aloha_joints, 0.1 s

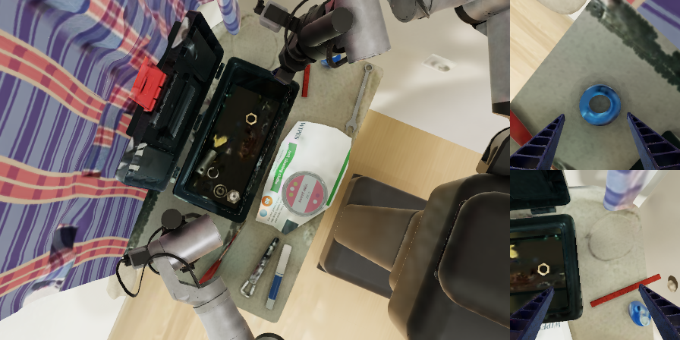R joints -80 -83 52 -105 -84 84 -40, 462 -300 193, 43 -4 -90, -8 -100 0, 102. L joints -85 41 -63 -61 68 87 10, 540 199 54, 24 20 -95, 65 -76 0, 78. Camera 398 19 984, 3 -6 -100, -93 -38 0
[-1.480, 0.719, -1.105, -1.065, 1.179, 1.512, 0.166, 0.75, -1.400, -1.443, 0.899, -1.829, -1.464, 1.461, -0.700, 0.99]

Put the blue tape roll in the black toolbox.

[-1.475, 0.701, -1.111, -1.041, 1.173, 1.500, 0.171, 0.75, -1.400, -1.443, 0.899, -1.829, -1.464, 1.461, -0.700, 1.00]
